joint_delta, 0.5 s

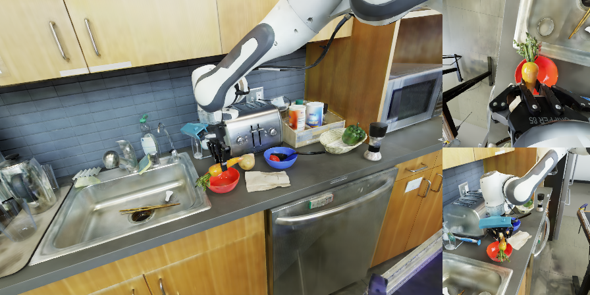R joints 23 42 5 -86 0 121 114, 598 327 100, -14 0 -99, 99 7 -14, 30. Camera -24 598 493, 83 -37 -42, -46 -88 -12

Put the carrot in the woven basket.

R508487491485501498504471
